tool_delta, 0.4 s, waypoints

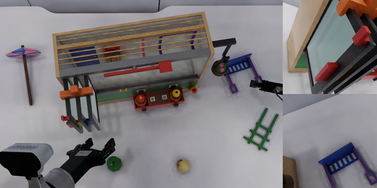R 308 787 267, -31 85 43, 93 37 -6, 35. L -99 724 105, 40 69 60, 89 -45 -8, 53. Camera 868, 0 96 30, 100 0 0

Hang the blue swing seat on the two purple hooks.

R517509515493502472499 L529434459501515507501
